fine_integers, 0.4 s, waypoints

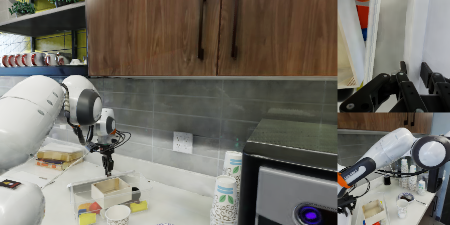R 629 394 102, -4 -8 -100, 41 91 -9, 27. Camera -65 -410 559, 84 53 -12, 54 -84 3
62916,39402,10154,-6581,-30490,1298,2699

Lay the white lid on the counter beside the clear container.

65441,41650,5413,-3334,-31240,-1858,32
